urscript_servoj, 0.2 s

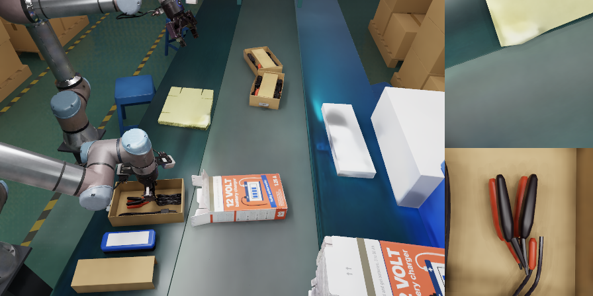R joints 107 -74 113 -128 -81 6, 448 15 77, -3 14 -99, -21 97 15, 56. L joints 107 -95 93 -112 -107 34, 509 512 423, 47 -17 -87, 35 94 0, 87. Camera 789 -594 961, -10 70 -71, 99 14 0
servoj([1.8692, -1.2993, 1.9672, -2.2420, -1.4207, 0.1015]) # right
rq_move(93) # right
servoj([1.8622, -1.6659, 1.6272, -1.9552, -1.8702, 0.5888]) # left
rq_move(1) # left

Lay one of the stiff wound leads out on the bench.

servoj([1.8678, -1.2998, 1.9672, -2.2400, -1.4184, 0.1001]) # right
rq_move(79) # right
rq_move(0) # left
